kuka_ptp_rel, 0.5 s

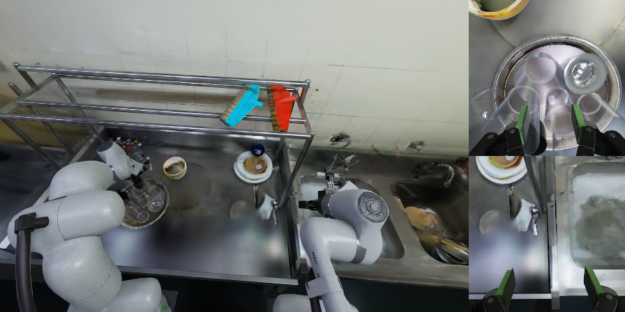R joints -2 -63 -7 -160 -3 125 -6, 348 -351 398, 48 1 -88, 1 -100 0, 87. L joints 13 12 9 -124 -13 138 89, 546 502 165, 12 -9 -99, -83 -55 -5, 57. Camera -40 -49 1096, 67 3 -74, 6 -100 2

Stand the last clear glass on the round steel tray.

R: GRIP(87.6)
L: PTP_REL {A1 2.33, A2 -13.60, A3 2.16, A4 -14.16, A5 -4.56, A6 3.41, A7 -2.46}
L: GRIP(87.5)
